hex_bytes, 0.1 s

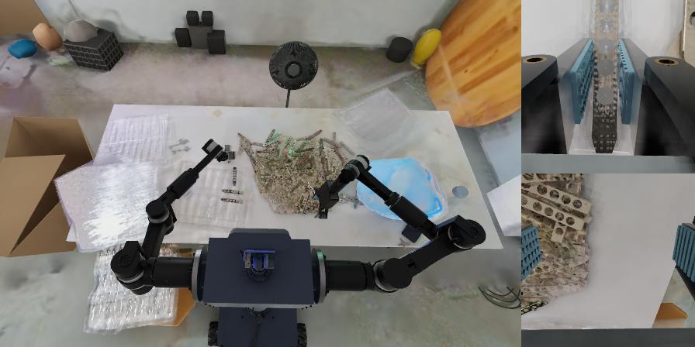R 276 1229 475, -18 98 -1, 6 0 -100, 83. L -165 1361 864, -1 82 57, 100 0 1, 15. Camera 1381, 1 88 47, 100 -1 0

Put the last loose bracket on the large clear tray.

8008008008008008000007F88037FB800800800DE5
